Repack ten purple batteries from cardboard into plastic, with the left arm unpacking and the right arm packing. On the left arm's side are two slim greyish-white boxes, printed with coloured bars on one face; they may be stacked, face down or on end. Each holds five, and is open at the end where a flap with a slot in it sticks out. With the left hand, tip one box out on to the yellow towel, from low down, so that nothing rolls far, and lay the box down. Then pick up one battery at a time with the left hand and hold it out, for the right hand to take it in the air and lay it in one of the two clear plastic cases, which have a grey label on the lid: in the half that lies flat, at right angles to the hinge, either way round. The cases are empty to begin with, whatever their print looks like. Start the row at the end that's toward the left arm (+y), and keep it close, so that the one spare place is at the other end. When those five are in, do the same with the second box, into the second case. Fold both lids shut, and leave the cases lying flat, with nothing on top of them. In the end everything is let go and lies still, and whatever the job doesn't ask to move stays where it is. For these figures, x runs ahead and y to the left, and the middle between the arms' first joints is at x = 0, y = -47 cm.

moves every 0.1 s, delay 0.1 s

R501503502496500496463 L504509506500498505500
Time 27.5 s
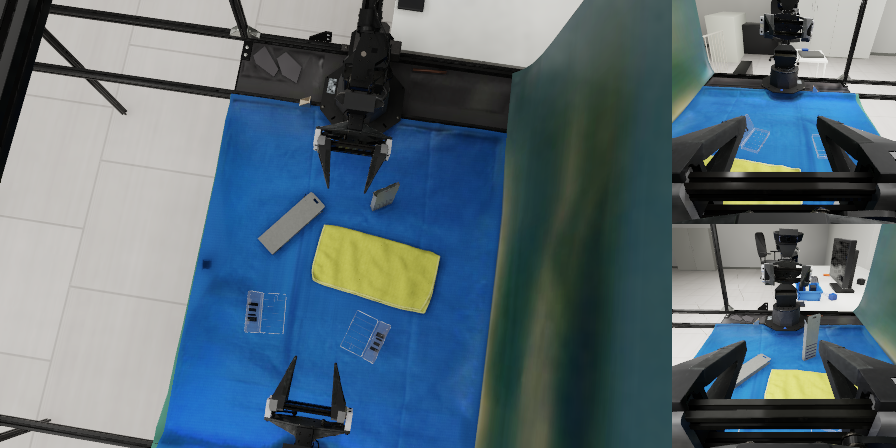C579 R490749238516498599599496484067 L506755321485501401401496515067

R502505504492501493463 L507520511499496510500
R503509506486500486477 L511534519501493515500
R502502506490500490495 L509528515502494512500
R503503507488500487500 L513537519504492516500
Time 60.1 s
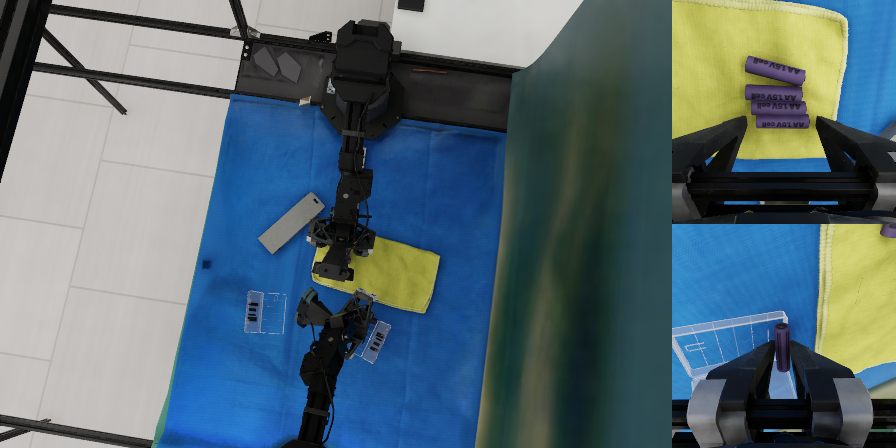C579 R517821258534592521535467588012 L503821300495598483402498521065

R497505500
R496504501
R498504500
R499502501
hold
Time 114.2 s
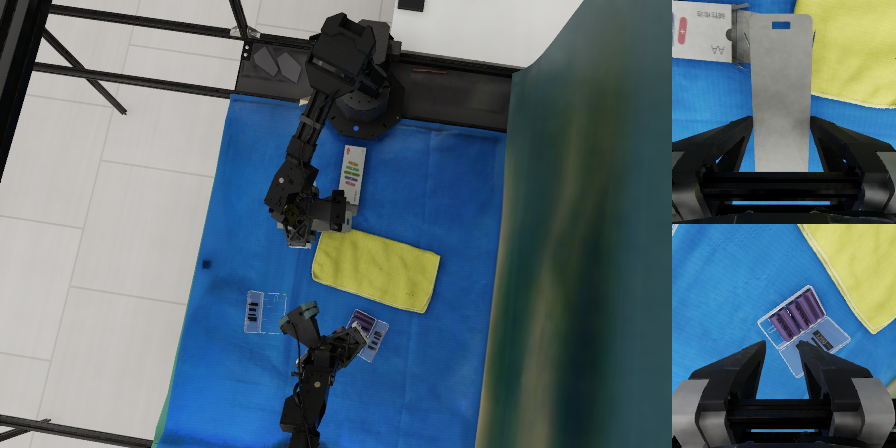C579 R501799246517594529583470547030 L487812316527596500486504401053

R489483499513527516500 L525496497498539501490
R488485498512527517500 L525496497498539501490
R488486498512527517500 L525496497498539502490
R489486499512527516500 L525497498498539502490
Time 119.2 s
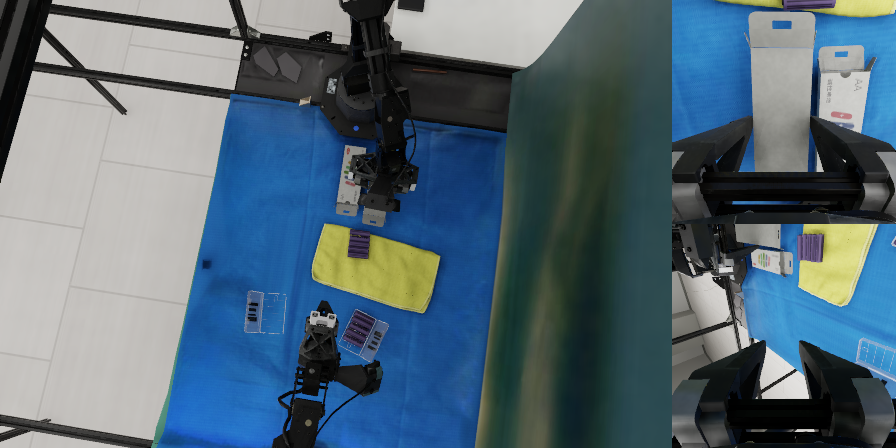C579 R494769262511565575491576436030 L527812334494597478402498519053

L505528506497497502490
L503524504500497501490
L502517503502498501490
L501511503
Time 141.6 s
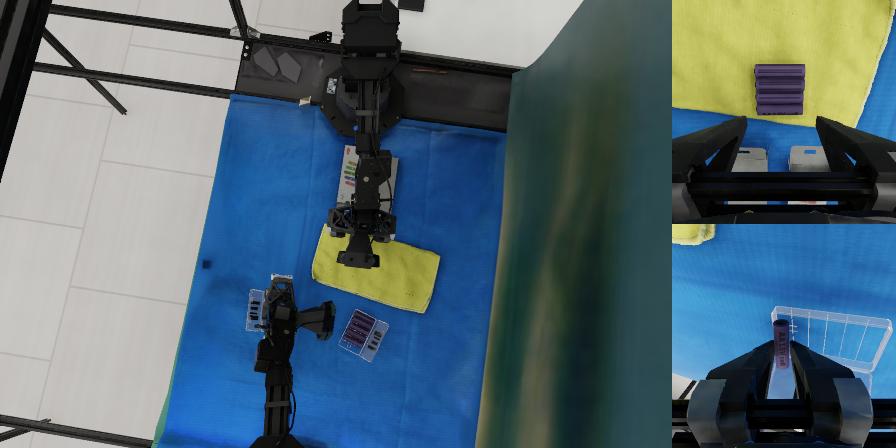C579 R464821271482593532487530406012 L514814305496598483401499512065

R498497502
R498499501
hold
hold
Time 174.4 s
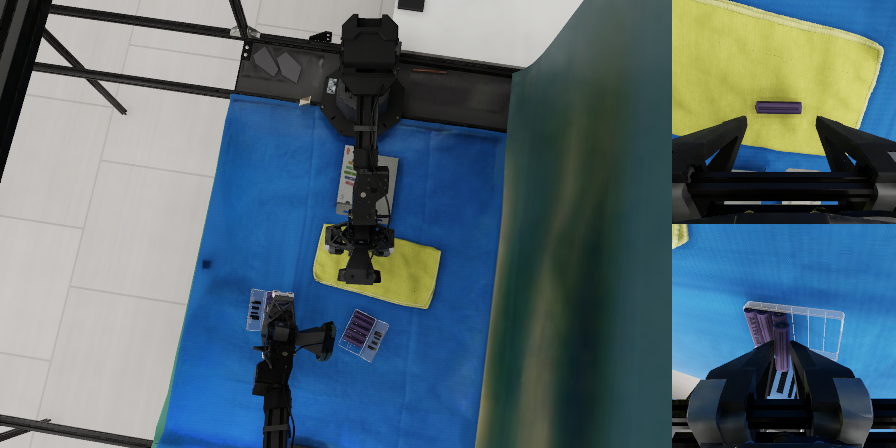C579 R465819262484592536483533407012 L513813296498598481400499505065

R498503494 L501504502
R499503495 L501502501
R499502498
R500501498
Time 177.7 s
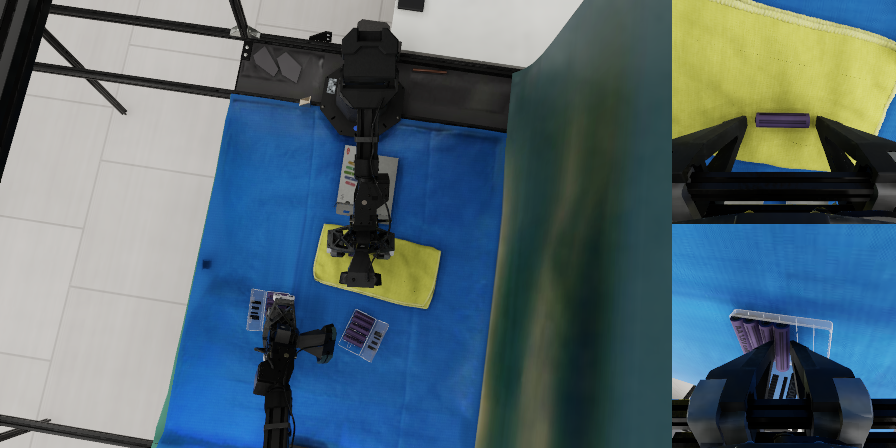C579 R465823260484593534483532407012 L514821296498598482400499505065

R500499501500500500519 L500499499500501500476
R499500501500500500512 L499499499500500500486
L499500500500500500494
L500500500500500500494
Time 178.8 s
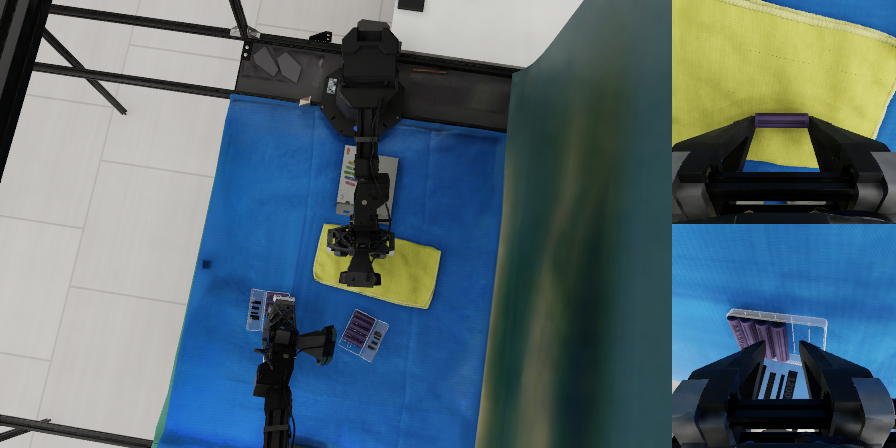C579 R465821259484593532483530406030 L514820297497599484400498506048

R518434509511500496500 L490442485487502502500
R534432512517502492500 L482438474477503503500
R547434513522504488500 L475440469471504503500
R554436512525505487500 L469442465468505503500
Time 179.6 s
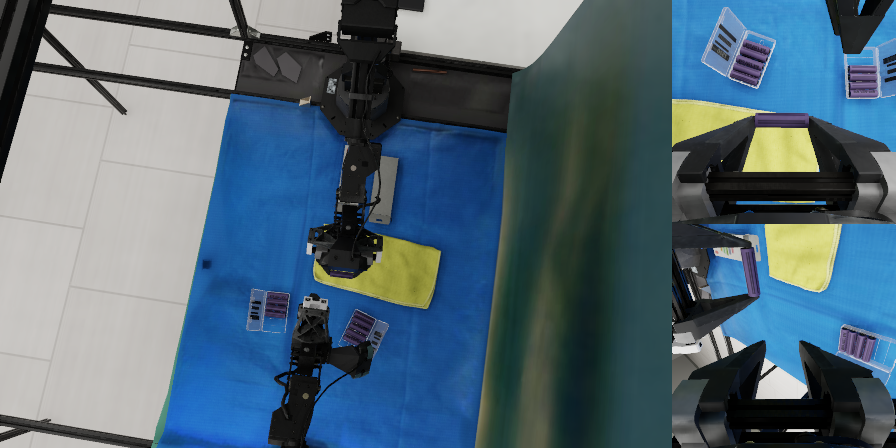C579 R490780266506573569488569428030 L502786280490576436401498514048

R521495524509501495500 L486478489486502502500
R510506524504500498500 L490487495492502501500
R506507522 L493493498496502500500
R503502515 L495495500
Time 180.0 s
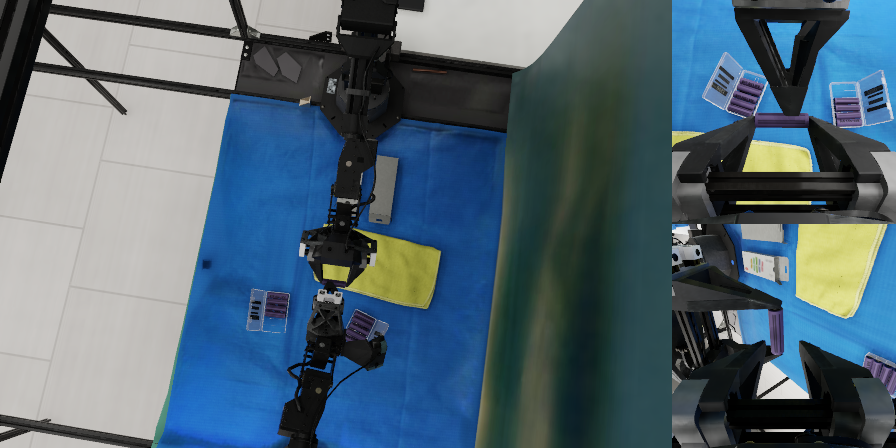C579 R497780272510566574491575434030 L499780276488566426401498515048

R502497509 L495496501
R502495505 L496496501
R502495505 L496497501
R501494505 L497497500
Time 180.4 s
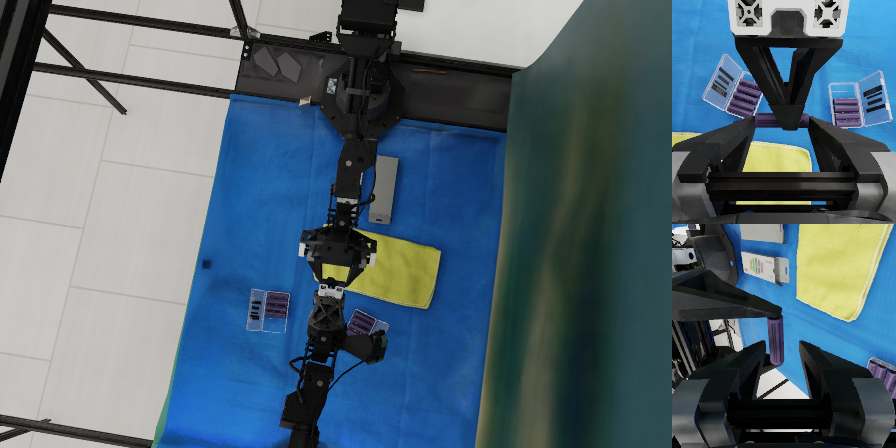C579 R497782274510566574491575434030 L499780276487566426401498515048

R502494504 L497499500
R501496503
R501497502
R500498501
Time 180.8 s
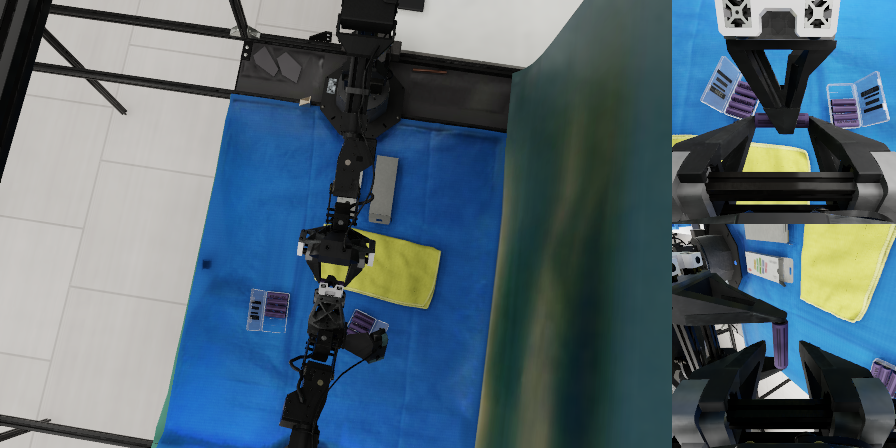C579 R498780275510565575491576435030 L498779276487566426401499516048

hold
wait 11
R502500500
R503500499
R503500499
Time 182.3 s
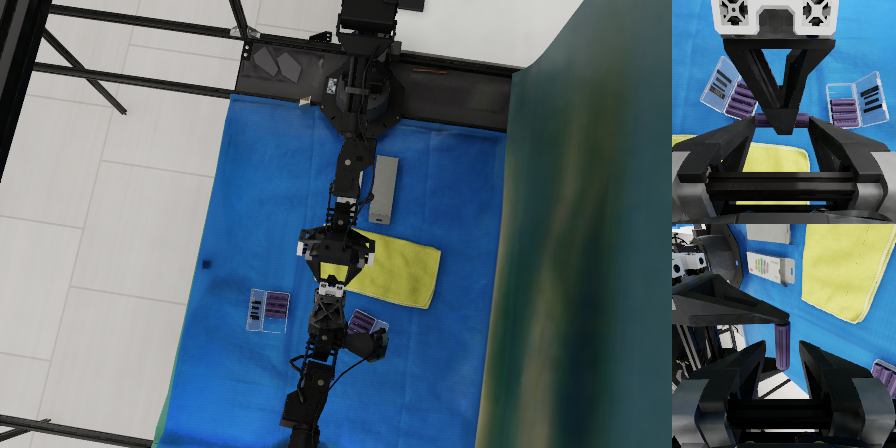C579 R498780275510565575492576435030 L498779276487566426401498516048

hold
hold
hold
hold
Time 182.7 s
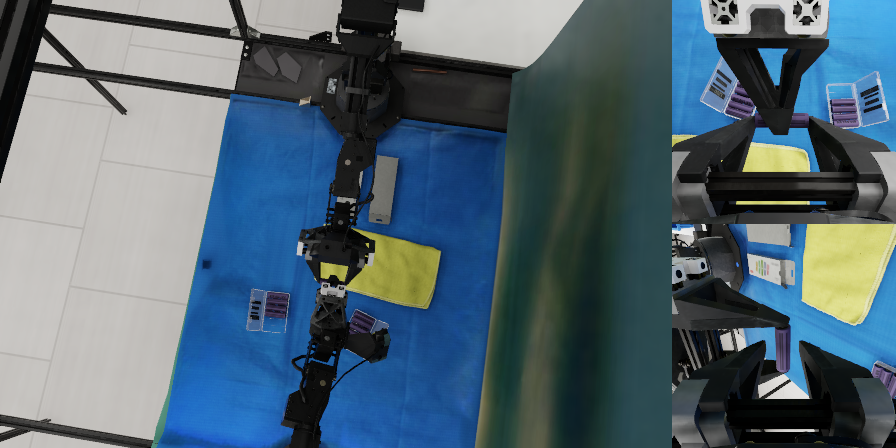C579 R499780275511565575491576436030 L498779276487566426401498516048

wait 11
R500500501500500500478
R500501500500500500478
R500501500500500500489
hold
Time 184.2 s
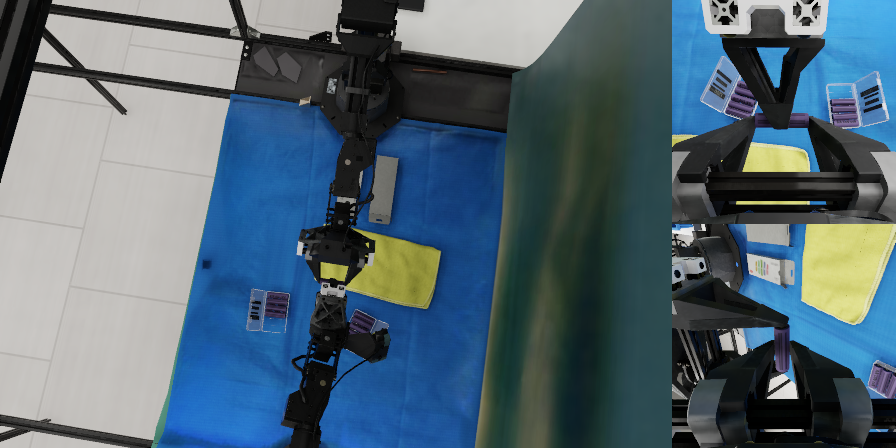C579 R499780275510565575491576435012 L498779276487566426401498516048

hold
hold
R499499501501500500505
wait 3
L499500500500500500519
L499500500500500500519
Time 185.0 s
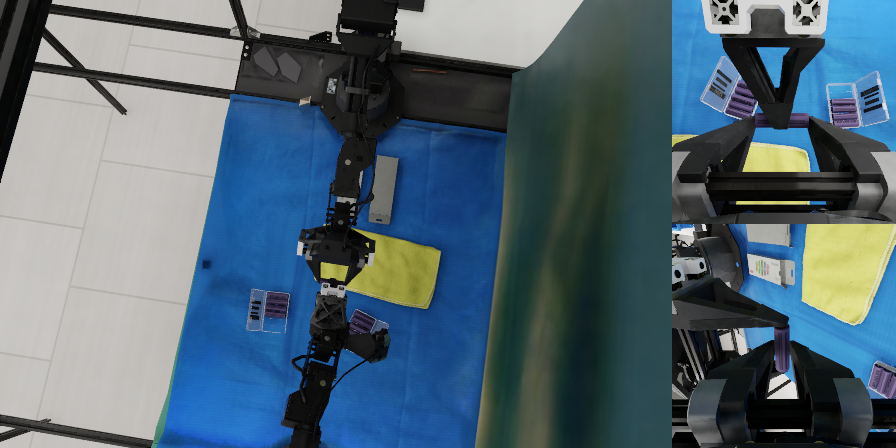C579 R499780275511565576491576436012 L498779276487566426401498516050

L499500500500500501512
R499502499
R500502499
hold
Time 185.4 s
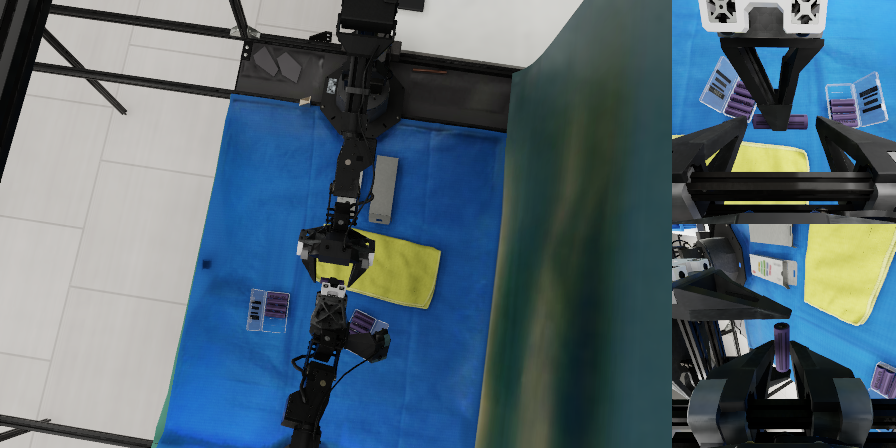C579 R499780275511564576491577437012 L498779276486565426401498516065

hold
R497505486498500500500 L502501511
R492508474 L504502522
R475522470491498505500 L506495539502500499500
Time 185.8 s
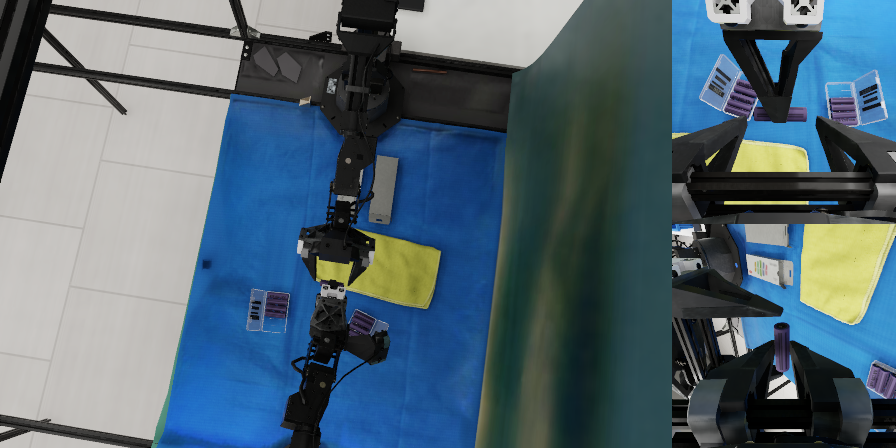C579 R498782272511566575491575435012 L498780279486565426401498516065

R458534473485497509500 L508487549
R444546477479495511500 L508485550504500499500
R439551478476493512500 L508486545504499499500
R440554479475494512500 L506490533504499500500
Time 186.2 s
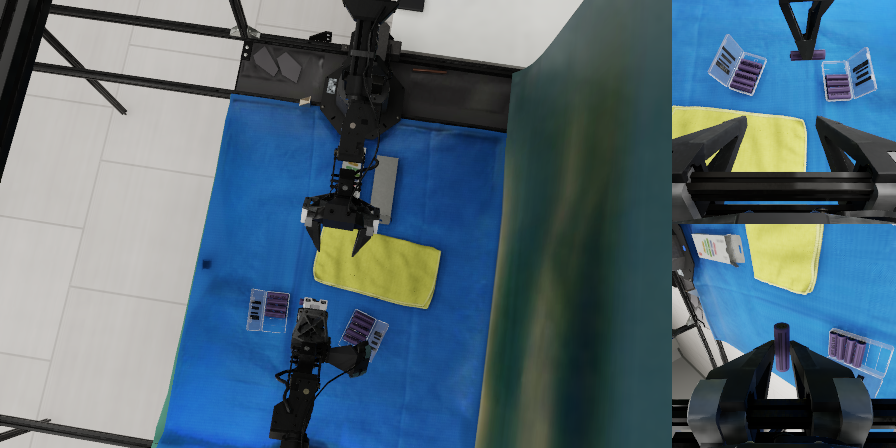C579 R485793264501578562485561423012 L501774294487567427401499517065

R441553479475495513500 L504496524504500500500
R454547486481496510500 L502501513503500500500
R466544491487498508500 L502504506
R483535497494499504500 L502506503
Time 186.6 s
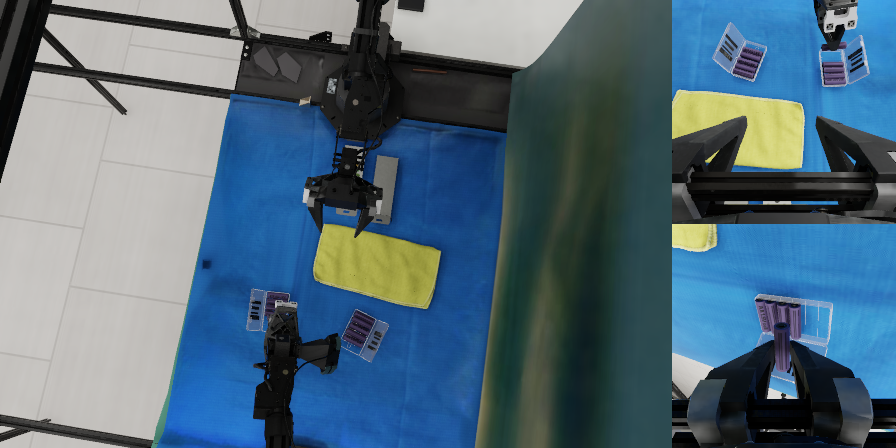C579 R466813257486592536483534407012 L502770301487568428401498517065

R492527500498500502500 L501506501
R497516500 L502506501
R498509497 L501506501
R498504496 L501506501
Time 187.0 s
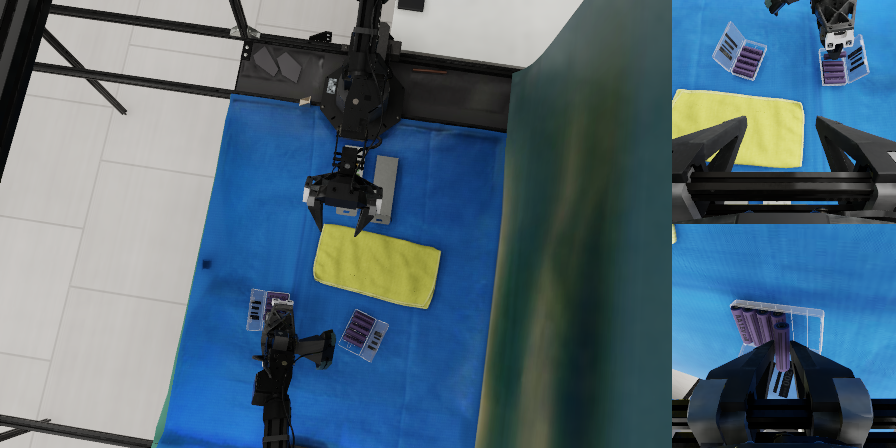C579 R464819258484592536483533407012 L502770301486568428401498517065

R498503495 L501504500
R498503496 L501502500
R498502496
R499501498
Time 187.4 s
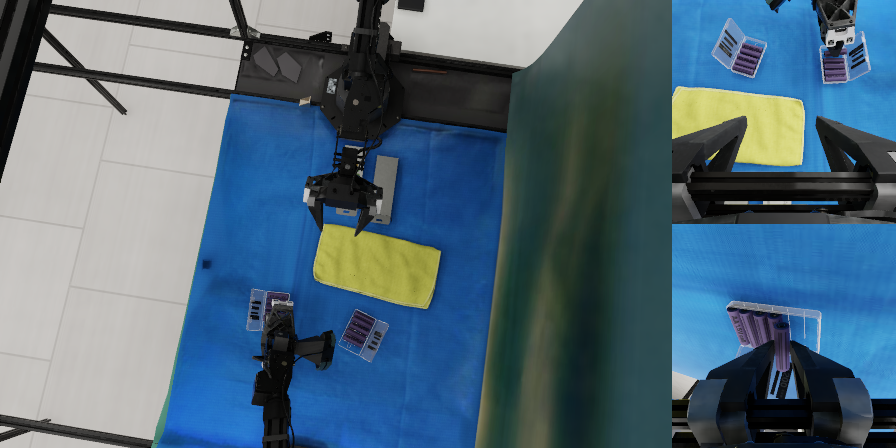C579 R464820257484592535483533407012 L502771302487569429401498517065

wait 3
R499502499
R499504500
R499507499
R500508499
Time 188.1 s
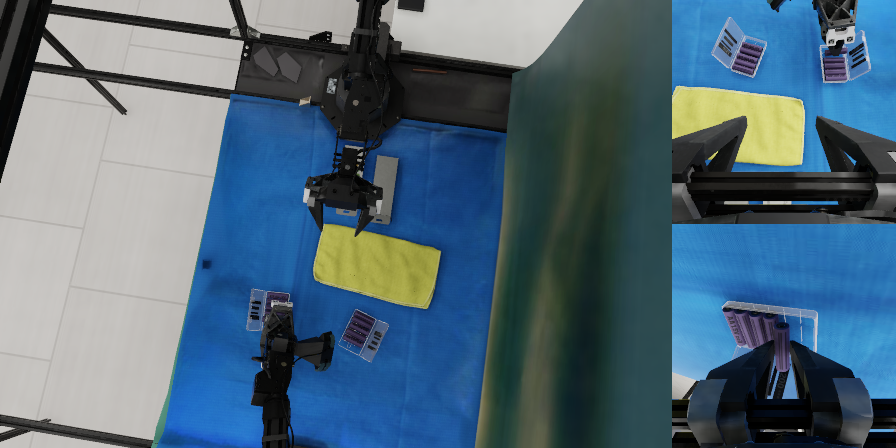C579 R464821257484592535483532407012 L502771302487569429401498517065

R502506499
R504504499
R505503499
R506502499
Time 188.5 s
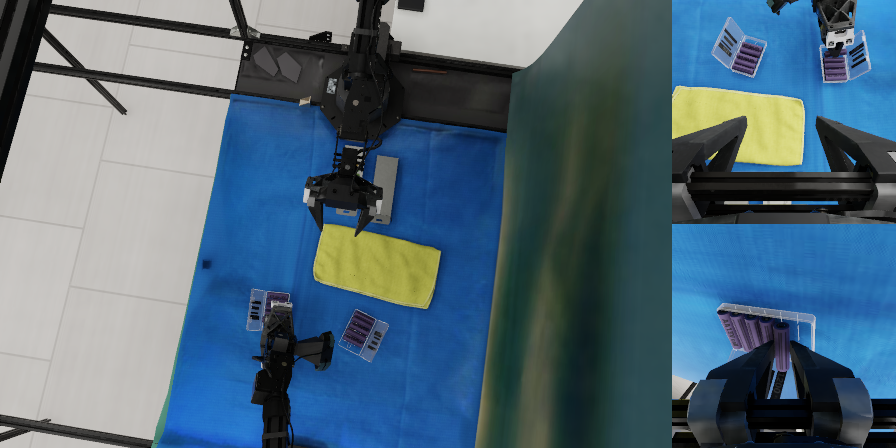C579 R464822257484592535484532407012 L502771302487569429401498517065

R505501500
R506501500
R505501500
R505501501
R505501500
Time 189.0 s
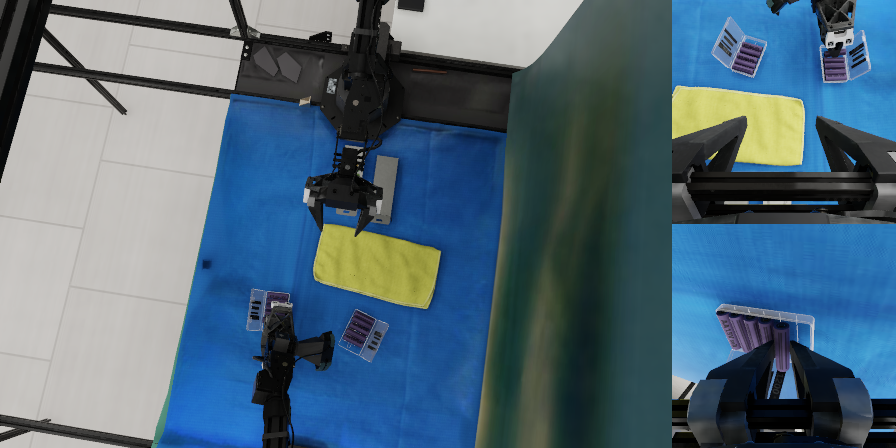C579 R464822256483592535484532407012 L502772302487569429401498517065

R504501500
R502500500
hold
hold
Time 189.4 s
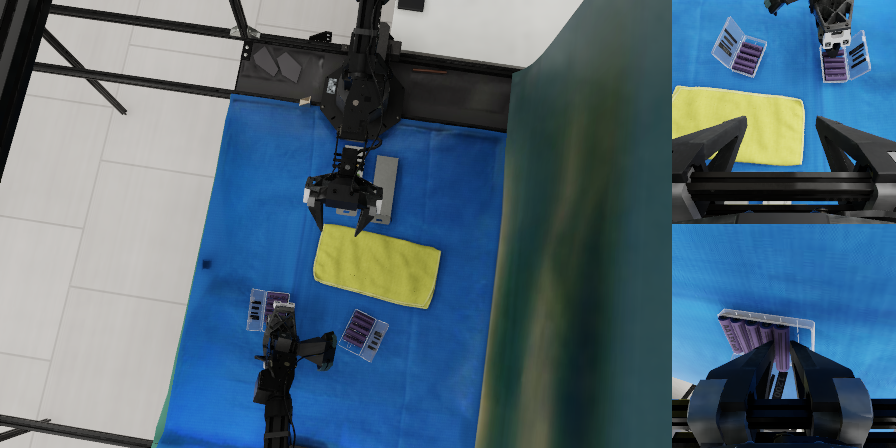C579 R465823257484592535483532407012 L502772302487569429401498517065

hold
R500500500500500500519
R500500500499500500519
R500500500500500500511
hold
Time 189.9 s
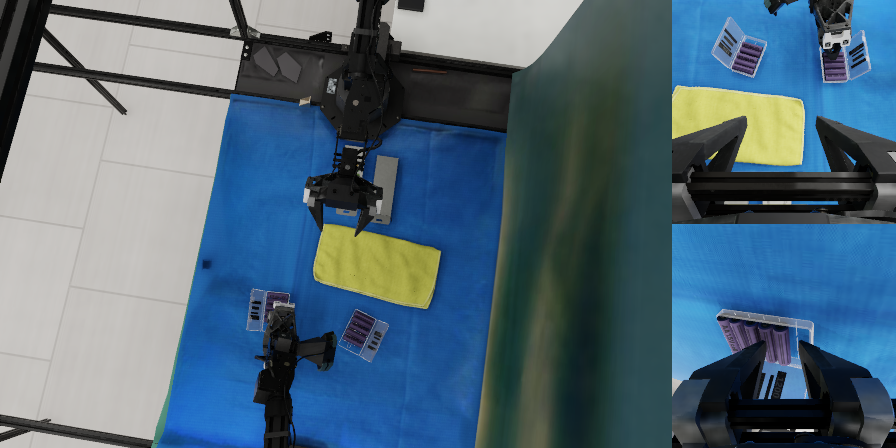C579 R465823256484593534484532407029 L502772302487569429401498517065

hold
hold
R500497500
R499495499
R500482498
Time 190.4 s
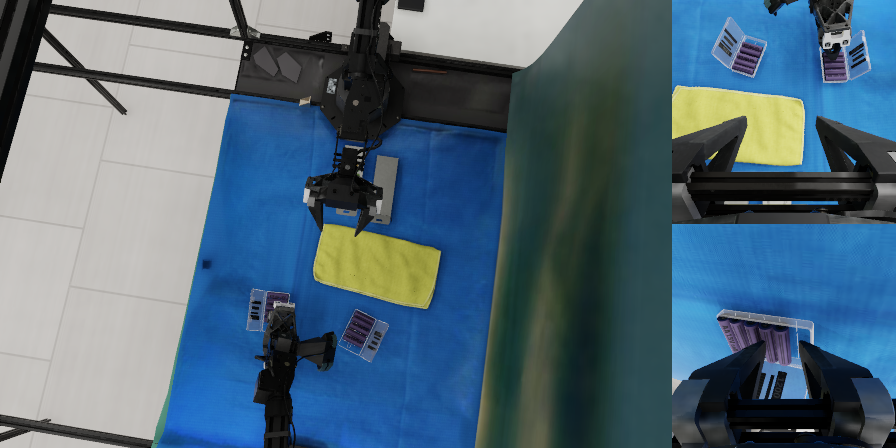C579 R465823256484592534483532407030 L502772302487569429401498517065

R500468500
R495456502497499496500
R491450506495499491500
R479460507489497482500
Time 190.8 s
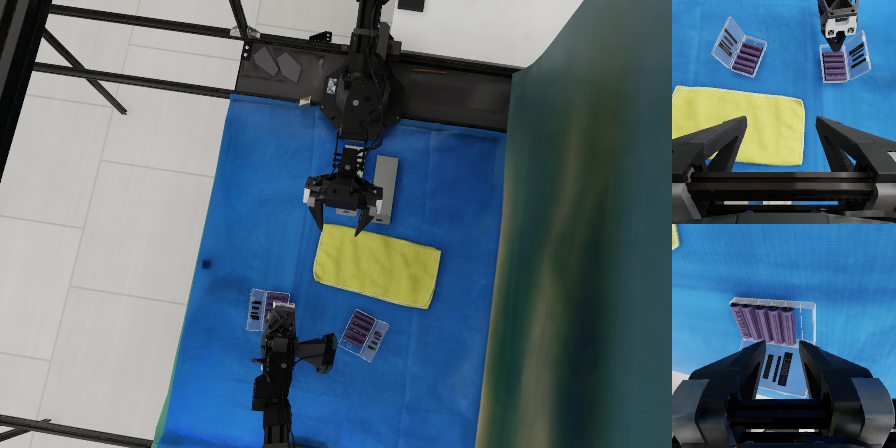C579 R465813256486594531481528406030 L502772302487569429401498517065

R469472507485496475500
R463488507487495474500
R461499507491496475500
R467503507495497481500
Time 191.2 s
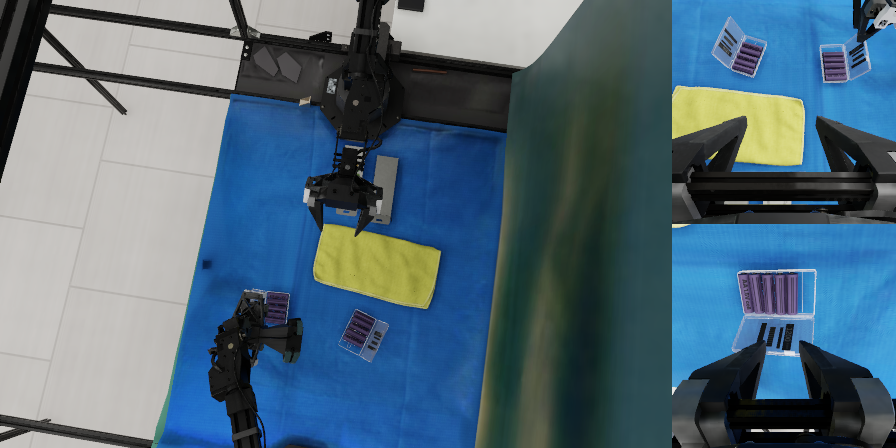C579 R454806258515598513489515402030 L502772302487569429401498517065

R473504505498497486500
R485500504500498492500
R493498503501499496500
R496495503
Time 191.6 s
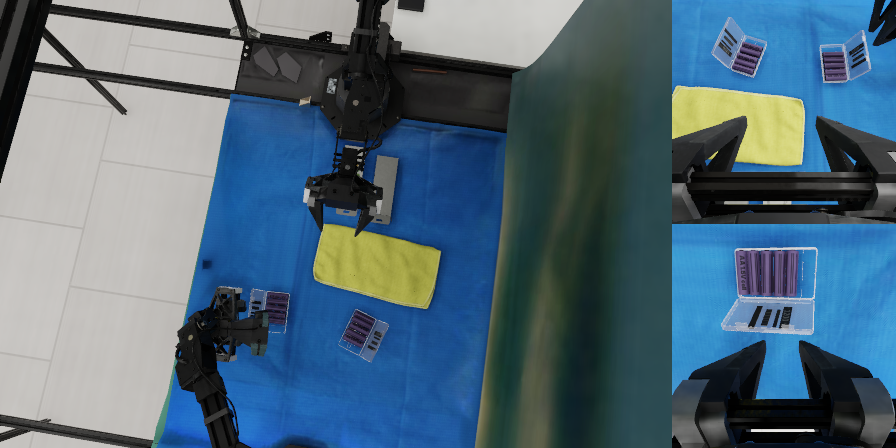C579 R448808259526596511493513401030 L502772302487569429401498517065

R497495503
R496496502
R496496502
R496497501
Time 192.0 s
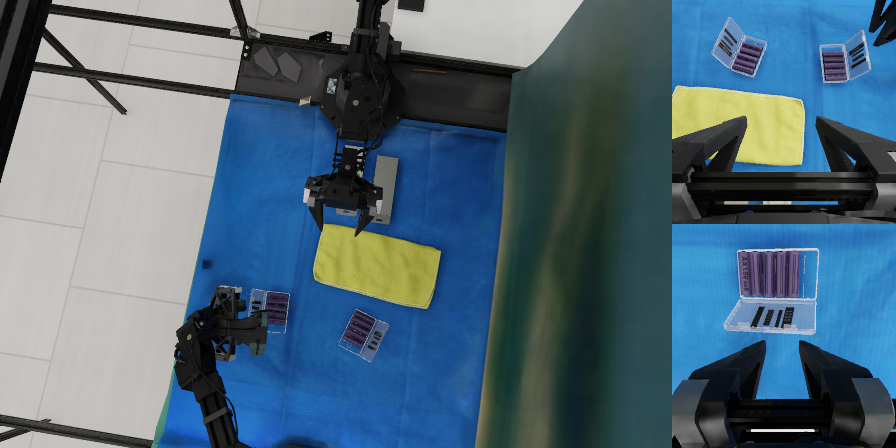C579 R448808259527596512493514401030 L502772302487569429401498517065

R498498501
hold
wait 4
R499508505497500501500
R499515510495501503500
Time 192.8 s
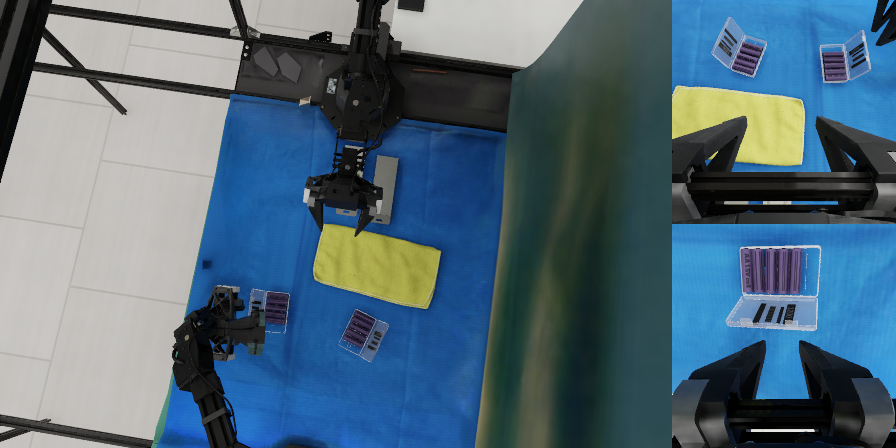C579 R447807260527596512493514401030 L502772302487569429401498517065

R501521513492502504500
R505523514491504504500
R507518510494503502500
R508515504497502501500
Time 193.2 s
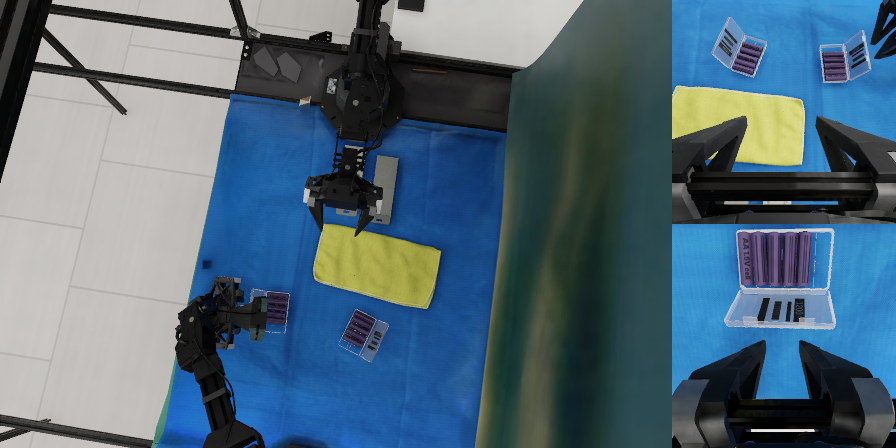C579 R446814264523597504492506400030 L502772302487569429401498517065

R510505500
R512499499
R519494495501501505500
R524491493502501509500
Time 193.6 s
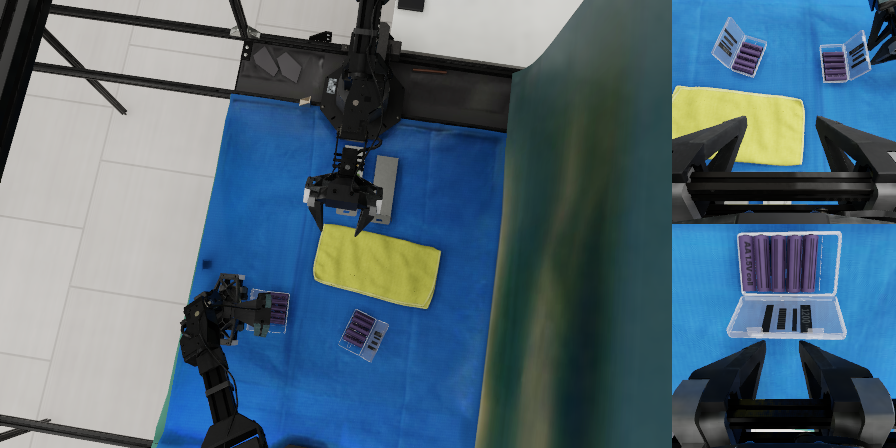C579 R448816264521598502492504400030 L502772302487569429401498517065

R527489493503502512500
R528491493503502513500
R528496496502502513500
R527501499499502512500
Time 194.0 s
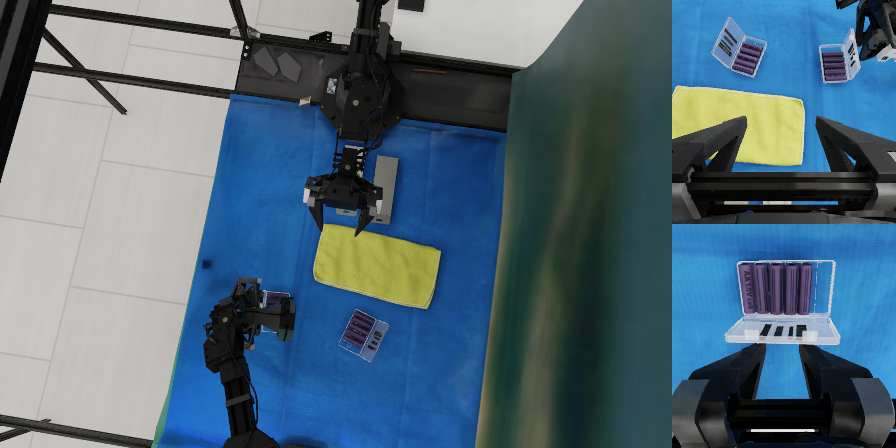C579 R456814263507600506492506401030 L502772302487569429401498517065

R527505498499502508500
R527508495499503504500
R523513494
R521515494
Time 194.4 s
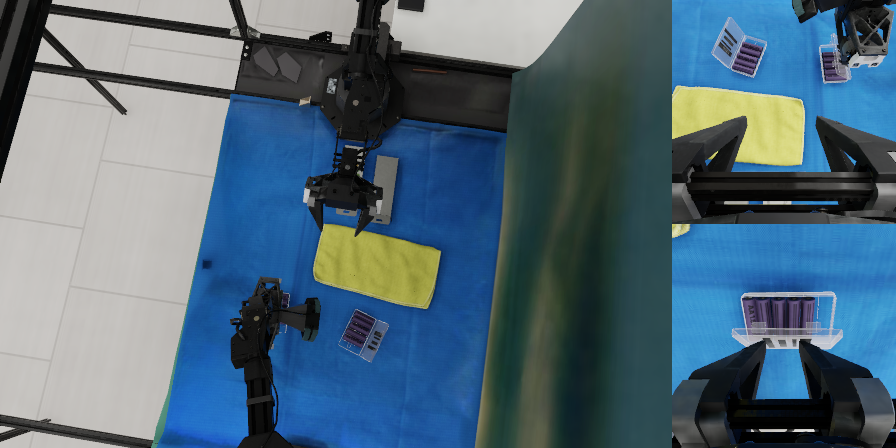C579 R464816263500600505490505401030 L502772302487569429401498517065

R517517494
R514518494
R510516494
R506512495
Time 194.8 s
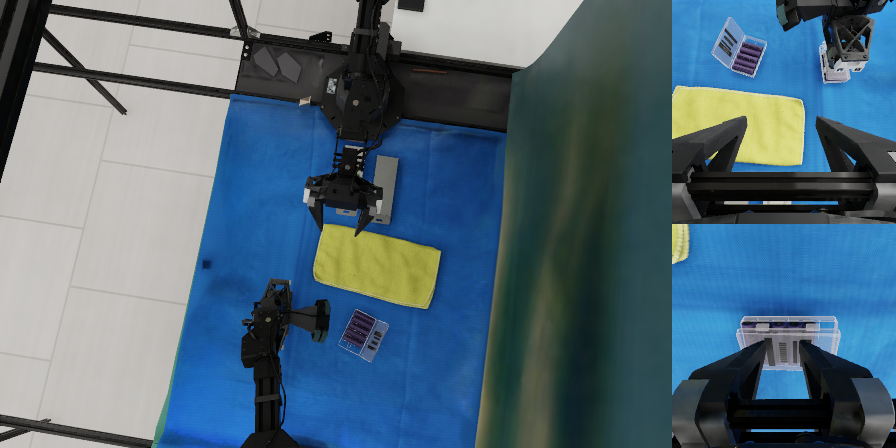C579 R467820263500600506490506401030 L502772302487569429401498517065

R505509495
R504507494
R505505494
R504505494
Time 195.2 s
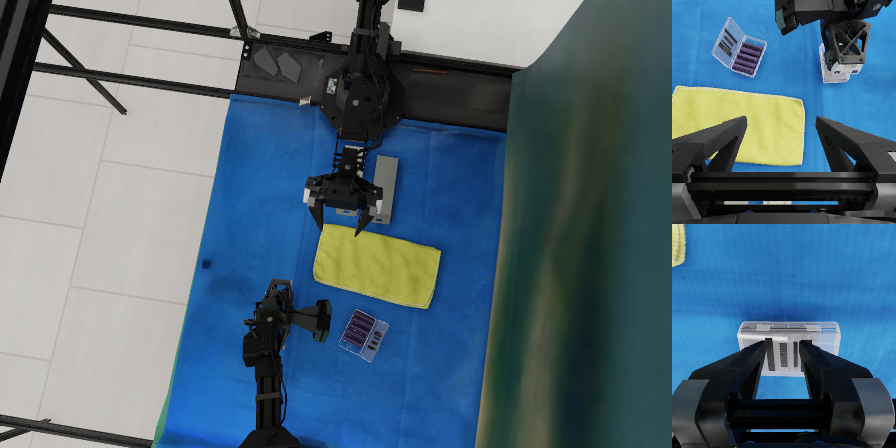C579 R468821263500600506490506401030 L502772302487569429401498517065

R504505495
R505505494
R504504495
R504504495
R504503495
R504504495
R504503496
R504503495
R504503496
R504503495
R504490495
R504477495
R505461495500497499500
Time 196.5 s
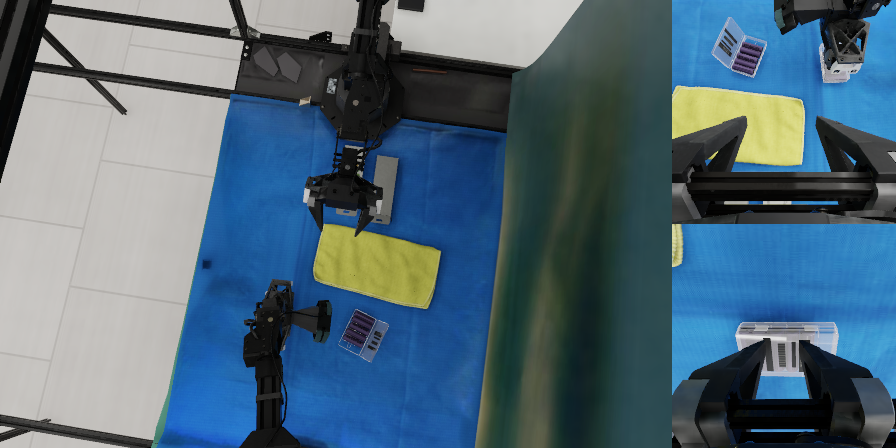C579 R468820261500600504490504401030 L502772302487569429401498517065

R507448499503493498500
R513456497506483495500
R518470493507475492500
R522479491507472490500
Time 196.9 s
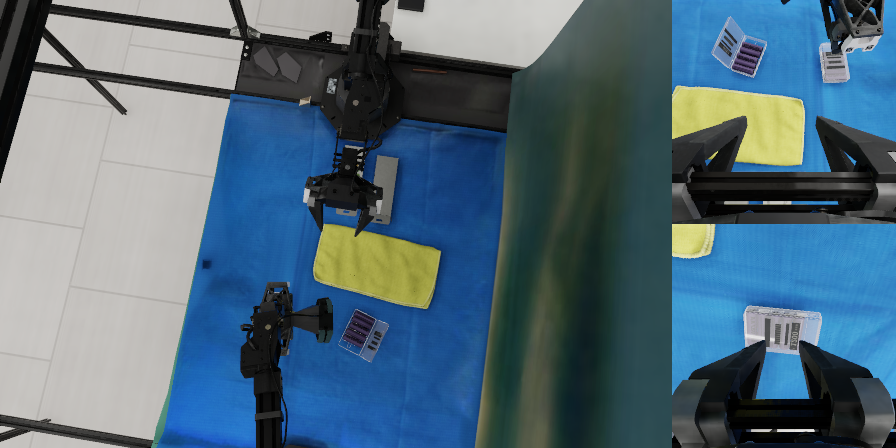C579 R470807260503600507506507400030 L502772302487569429401498517065

R522483489507471489500
R521484489507470489500
R521485488507470489500
R521485488507471489500
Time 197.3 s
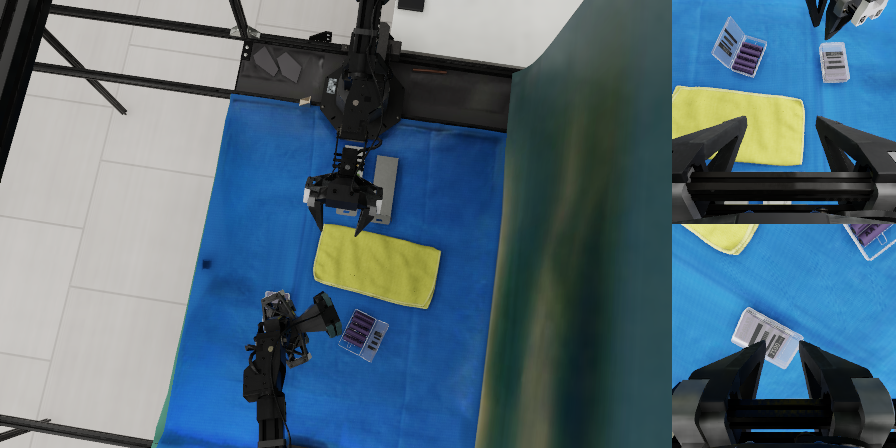C579 R477800256511597519550511414030 L502772302487569429401498517065

R522485488507471489500
R521485489507471490500
R521486488507471490500
R520487488507471490500
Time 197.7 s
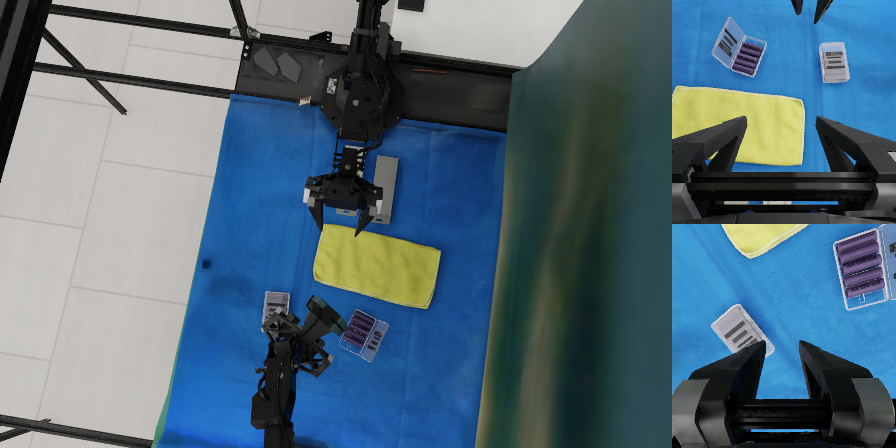C579 R483796252514594531577509437030 L502772302487569429401498517065

R519487488507471490500
R519488489506471491500
R519488489506472491500
R521497492502473493500
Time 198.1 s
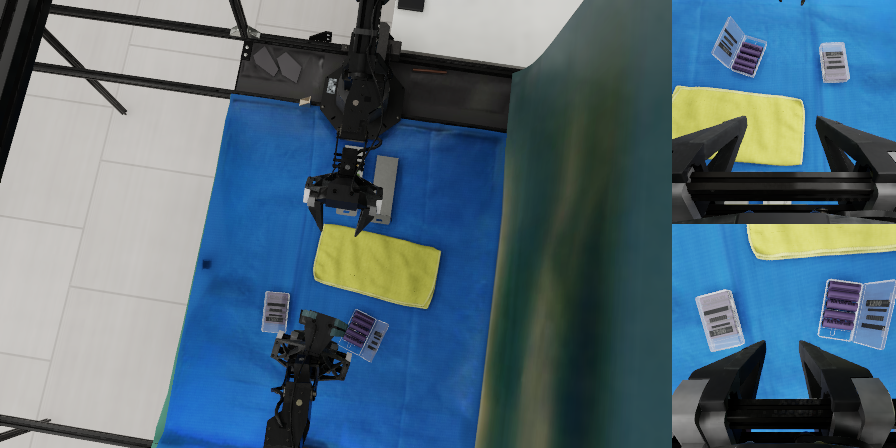C579 R490790248510590542597501475030 L502772302487569429401498517065

R523504496497473495500
R523511498493473496500
R524512501492473496500
R523512504492472496500
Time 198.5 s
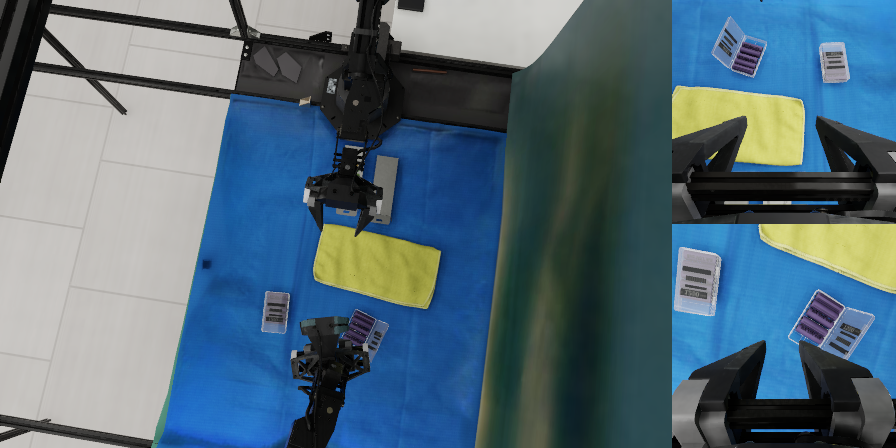C579 R498792245502592540599491515030 L502772302487569429401498517065

R524512505491472496500
R525511504491472496500
R525511504491472495500
R525512503491472495500
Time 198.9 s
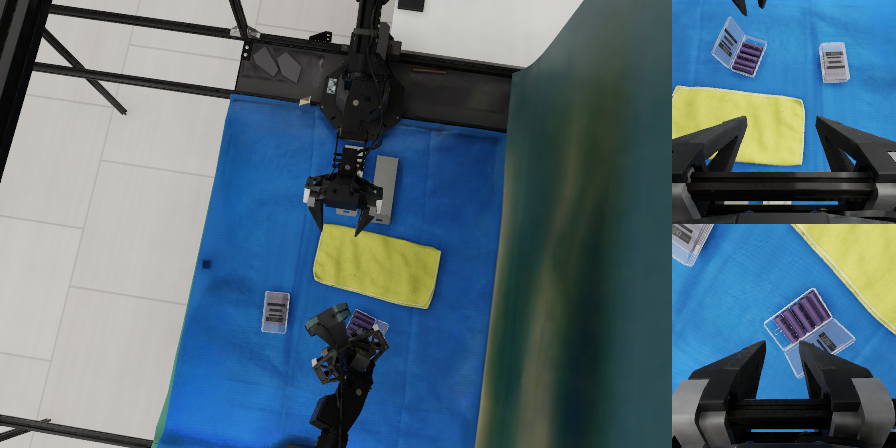C579 R506797246495596528584489553030 L502772302487569429401498517065

R525512503491471495500
R526512502492472495500
R527512501492473495500
R529513496497481501500
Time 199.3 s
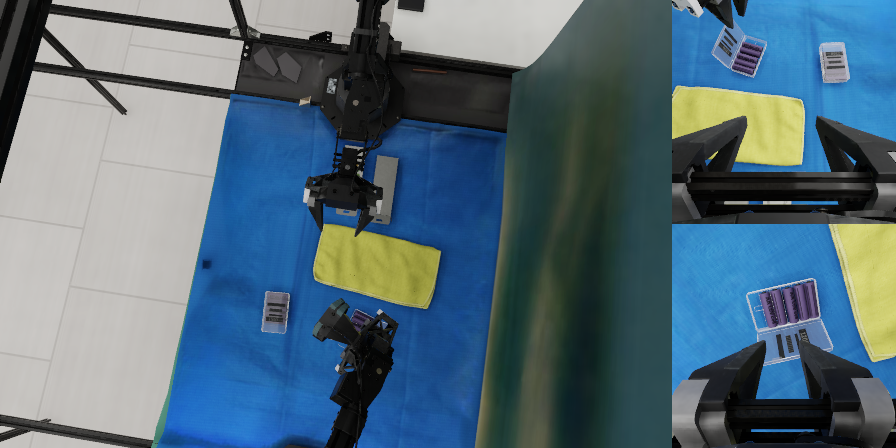C579 R515801246493599515557491582030 L502772302487569429401498517065

R531513492502489508500
R530511490505497510500
R524507491505502510500
R513504496503502507500
